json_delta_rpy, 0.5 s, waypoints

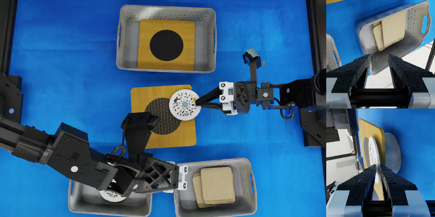R 16 -97 71, 3 93 -36, -2 -36 -93, 5. L -169 -20 123, -5 -57 -82, -6 -82 57, 26. Camera -156 6 786, 21 -1 -98, 0 -100 1

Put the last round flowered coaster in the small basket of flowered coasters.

{"right": {"position": {"x": -3.0, "y": 2.9, "z": 15.6}, "rotation": {"roll": 0.2, "pitch": -0.1, "yaw": 0.2}, "grip": 0.00}, "left": {"position": {"x": 135.2, "y": 98.4, "z": 3.6}, "rotation": {"roll": 1.6, "pitch": -0.2, "yaw": 7.1}, "grip": 0.99}}
